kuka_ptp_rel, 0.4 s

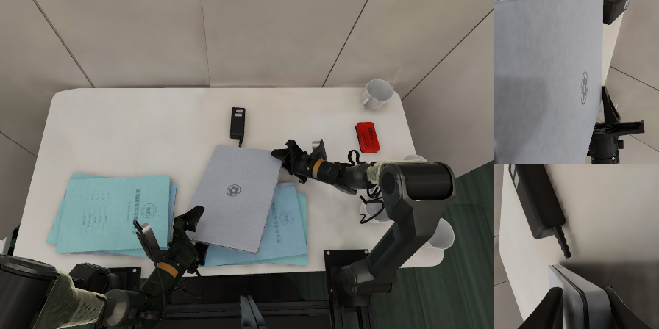R joints 3 111 -33 -60 -47 110, 349 -143 67, 52 69 -51, -37 -36 -86, 21. L joints -108 90 -14 -86 -62 -90, 137 70 130, 78 -46 -42, 51 10 85, 100. Camera -8 1 864, 38 -6 -92, -4 -100 5

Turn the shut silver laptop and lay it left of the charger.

R: PTP_REL {A1 3.09, A2 1.14, A3 -2.00, A4 2.51, A5 1.34, A6 -0.19}
R: GRIP(9.1)
L: PTP_REL {A1 1.27, A2 0.18, A3 1.86, A4 -0.62, A5 0.41, A6 0.48}
